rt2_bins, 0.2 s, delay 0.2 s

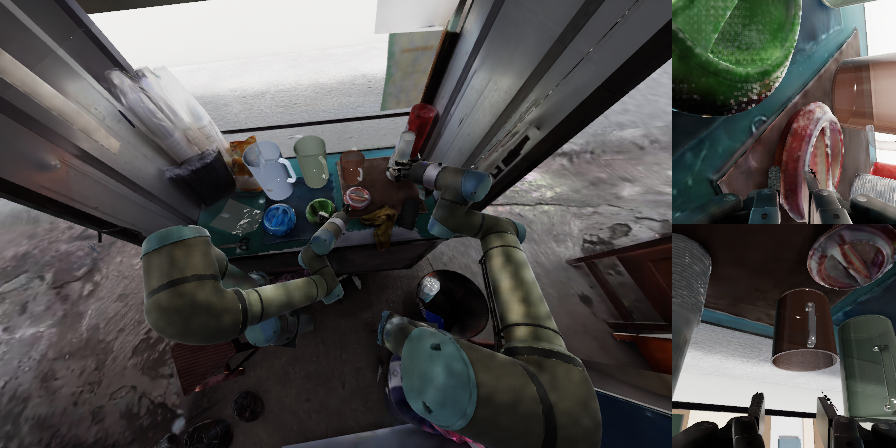R 599 -126 1096, 67 55 -50, -64 77 0, 40. L 510 37 897, 78 -24 -57, 55 -17 82, 18. Camera 63 11 1654, 44 9 -89, 10 -99 -5

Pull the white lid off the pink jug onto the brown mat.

0 128 128 128 128 128 128 137 130 128 159 128 128 128 201
